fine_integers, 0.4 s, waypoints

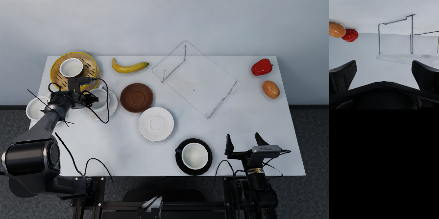R 180 -291 144, 95 2 -31, -4 100 -4, 100. L 354 345 77, 37 9 -92, -14 99 4, 33. Camera -6 -1 881, 37 0 -93, 0 -100 0
17958,-29145,14395,-609,18870,-111,9958,35450,34469,7710,-1890,27450,915,3344

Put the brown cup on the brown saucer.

17962,-29162,14415,-613,18870,-116,9980,37958,36250,12664,-2509,27319,923,3406
